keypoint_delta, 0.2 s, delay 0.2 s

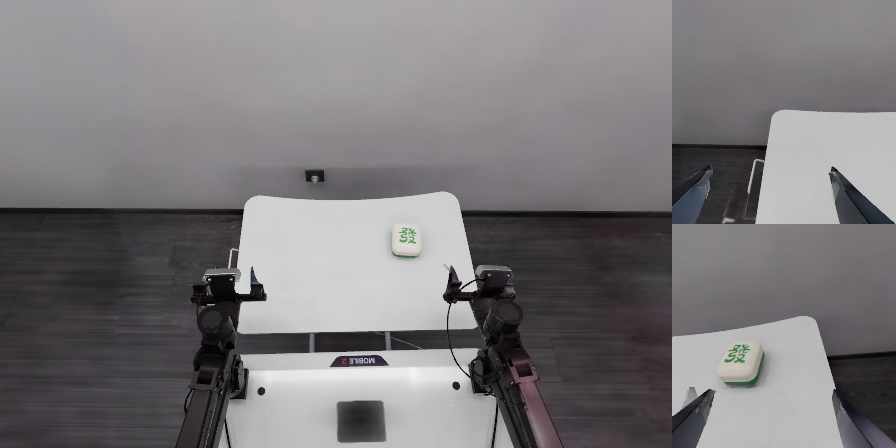R 324 870 348, -7 30 95, 99 17 3, 88. L -262 845 342, -6 22 97, 100 6 5, 88. Camera 1052, -1 87 49, 100 1 0

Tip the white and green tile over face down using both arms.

R512501519477504483466498509 L516499521527508483537506513
